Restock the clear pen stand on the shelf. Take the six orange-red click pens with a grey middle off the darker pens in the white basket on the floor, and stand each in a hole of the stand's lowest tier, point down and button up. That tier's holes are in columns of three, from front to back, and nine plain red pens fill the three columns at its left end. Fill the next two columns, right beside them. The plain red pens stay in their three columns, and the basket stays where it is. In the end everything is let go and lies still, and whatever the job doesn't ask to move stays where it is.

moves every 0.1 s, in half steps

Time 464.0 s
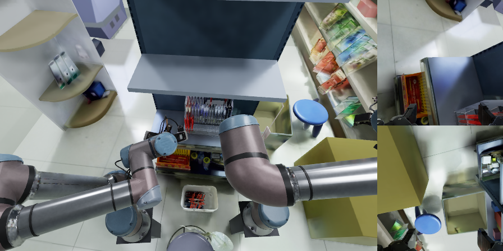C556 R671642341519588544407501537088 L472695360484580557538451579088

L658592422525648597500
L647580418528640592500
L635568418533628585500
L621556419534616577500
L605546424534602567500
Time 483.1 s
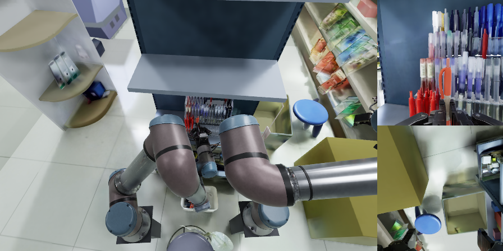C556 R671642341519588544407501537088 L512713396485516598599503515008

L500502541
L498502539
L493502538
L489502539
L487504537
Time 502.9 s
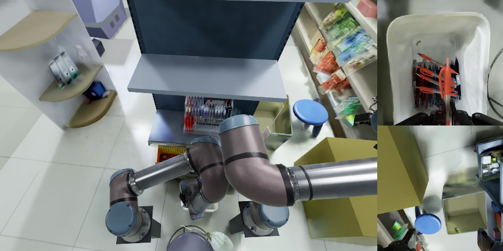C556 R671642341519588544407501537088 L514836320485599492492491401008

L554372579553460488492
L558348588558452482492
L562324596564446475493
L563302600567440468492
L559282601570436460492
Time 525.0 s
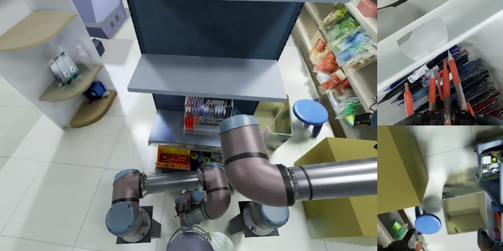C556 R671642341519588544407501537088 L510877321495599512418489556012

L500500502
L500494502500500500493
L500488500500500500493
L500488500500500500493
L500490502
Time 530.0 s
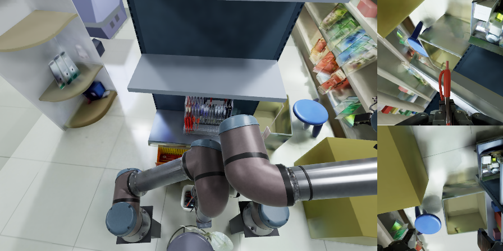C556 R671642341519588544407501537088 L564737364558522579429561535008

L427282541512460416493
L390276540507454403493
L354288537501450392493
L375338527499460413493
L344352525492454400493
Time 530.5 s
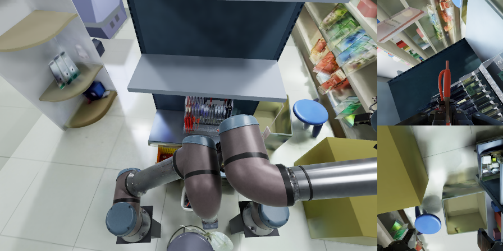C556 R671642341519588544407501537088 L547703370540493591461589524008

L323382521485452391493
L302410519476448376493
L294450512467448366493
L305496504458452361493
L334542494452458361493
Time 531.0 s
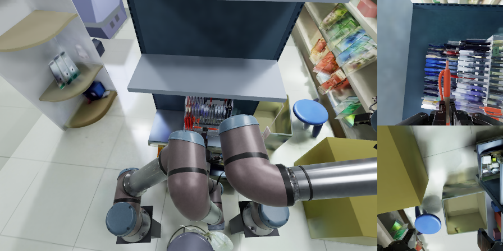C556 R671642341519588544407501537088 L518690373508490599517598509008

L371580487447464364493
L414604478443472368493
L457620470442480373493
L501624463442488381493
L536620456443494389493
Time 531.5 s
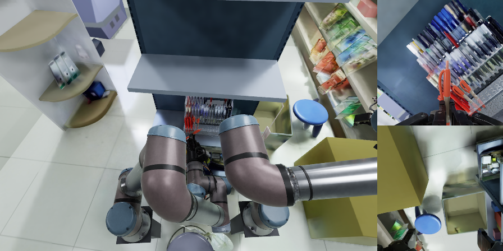C556 R671642341519588544407501537088 L504703370495515599571570493008

L564608453447498396493
L584592449451502406493
L592574449455506417493
L595556453461508428493
L587542456468508439493
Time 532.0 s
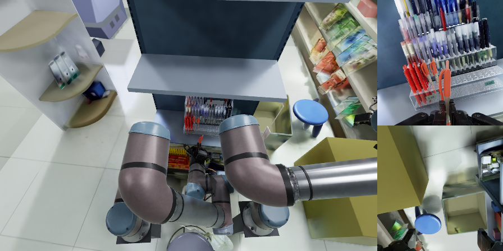C556 R671642341519588544407501537088 L515718363510541591596520480008

L577528464474508452493
L558518472481506465493
L539510482487504478493
L524506489493502487493
L513502493496502493493
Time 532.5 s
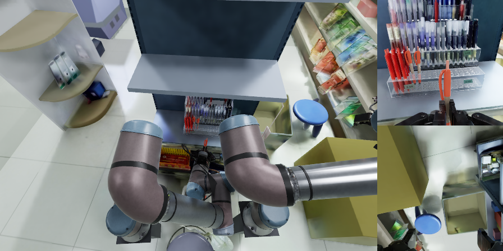C556 R671642341519588544407501537088 L523721359520547586597502477008

L507502496
L505500497
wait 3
L500500500
L490500502500496502493
L479500508500492502493
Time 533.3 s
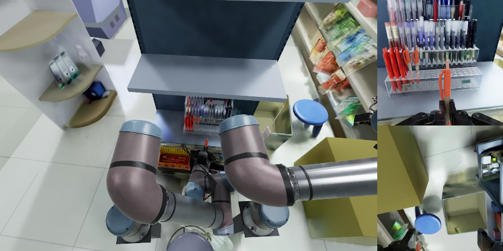C556 R671642341519588544407501537088 L523721359521547586597500476008

L462498514503486504493
L447496521505480503493
L432490528507476505493
L419486532509472504493
L407478537513468506493
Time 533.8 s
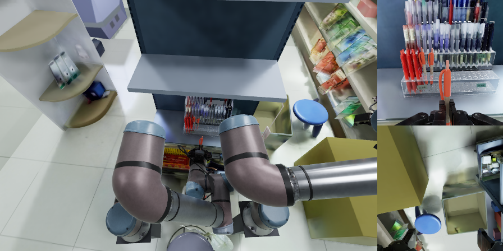C556 R671642341519588544407501537088 L517720362513546588599502485008

L402470540515466505493
L400460542520464506493
L402450542524464506493
L407440543528466507493
L414432541530468506493
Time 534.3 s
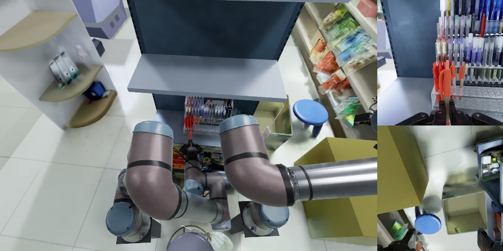C556 R671642341519588544407501537088 L500713368493536593600505505008

L427426543532472506493
L441424542534476506493
L459424541536480505493
L476426542536486505493
L494432540536492505493
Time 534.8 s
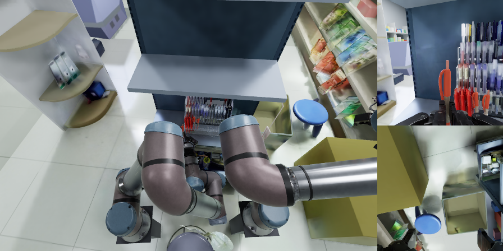C556 R671642341519588544407501537088 L492702374480519596598506519008

L512440540533498504493
L529452541529502504493
L543466542525508503493
L553482542521510502493
L559498541515514503493
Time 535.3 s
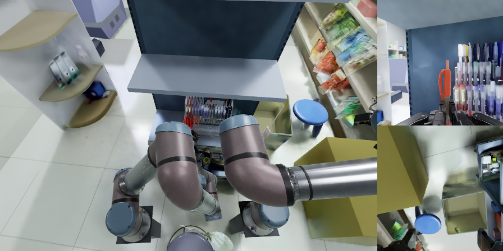C556 R671642341519588544407501537088 L495695381481504598598504518008

L563514541511516502493
L565528540506516501493
L565542538502516500493
L560554537498516500493
L556564534494514499493
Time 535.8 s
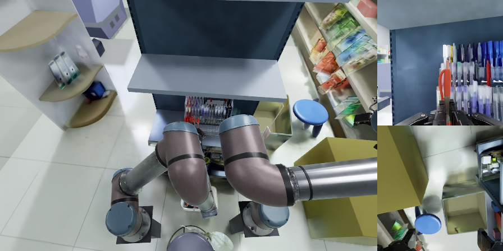C556 R671642341519588544407501537088 L505698386489500599599504511008

L549568531492512500493
L542570526489510498493
L535566522489510498493
L528560519490508500493
L521552514492506500493
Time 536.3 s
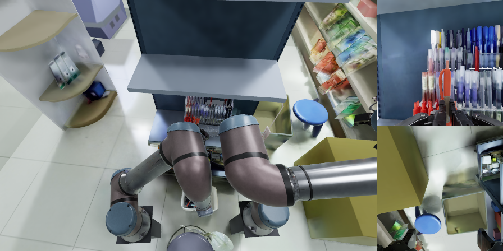C556 R671642341519588544407501537088 L511707390495505600600504505008

L514540509494504499493
L507526507
L505516503
L502510502
L500506502
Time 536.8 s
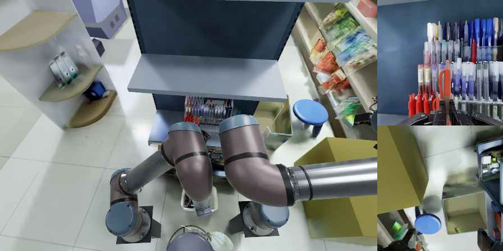C556 R671642341519588544407501537088 L512711391496507600600503504008

L500506502
L500504502
L500504502
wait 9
L498502511
L498502521
L496502531
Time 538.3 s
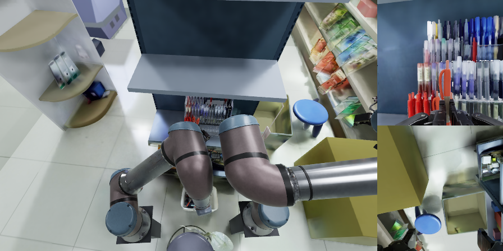C556 R671642341519588544407501537088 L512712392496507600600503503008

L496502540
L495502538
L493502538
L491502536
L489502537
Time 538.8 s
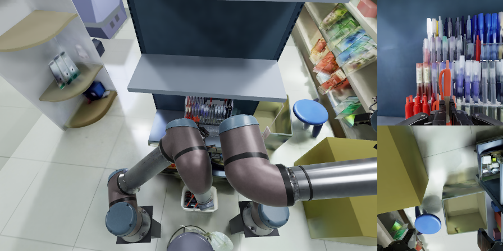C556 R671642341519588544407501537088 L512712398496507600600503503008

L487502535
L488502531
L489504527
L492504520
L493506516
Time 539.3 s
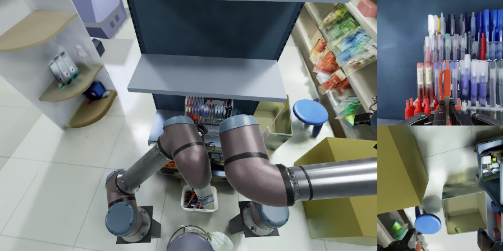C556 R671642341519588544407501537088 L510712402496507600600503503008

L496508509
L497512507
L498514502
L498516502
L498516500
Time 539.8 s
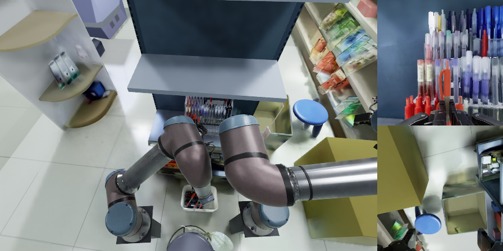C556 R671642341519588544407501537088 L509714403496507600600503503008

L498518500
L500524500
L500528500
L500532500
L500536500
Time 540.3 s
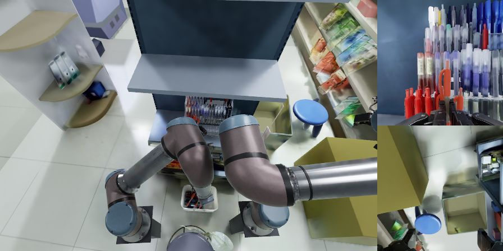C556 R671642341519588544407501537088 L509718403496507600600503503008

L498538500
L498538500
L498538500
L498538500
L500532500
